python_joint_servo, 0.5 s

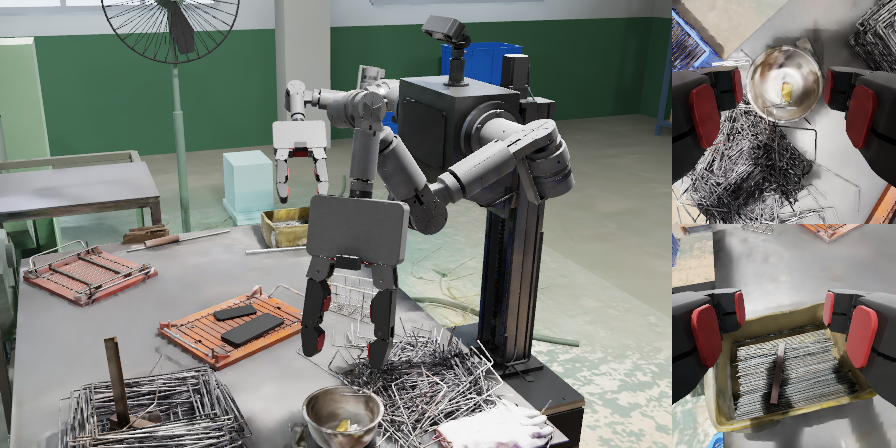R joints 83 -7 -72 -75 131 97 -85, 291 -419 153, 19 75 -64, 97 -26 -1, 106. L joints -154 -91 93 -82 17 134 -39, 532 588 182, 20 24 -95, 74 -67 -2, 106. Camera 949 1676 859, -32 -88 -34, -94 34 0
right.servo_j([1.447, -0.122, -1.264, -1.318, 2.294, 1.697, -1.484])
right.gripper.move(0.106)
left.servo_j([-2.681, -1.582, 1.617, -1.434, 0.297, 2.332, -0.683])
left.gripper.move(0.106)

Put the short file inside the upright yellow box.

right.servo_j([1.456, -0.108, -1.233, -1.322, 2.300, 1.721, -1.453])
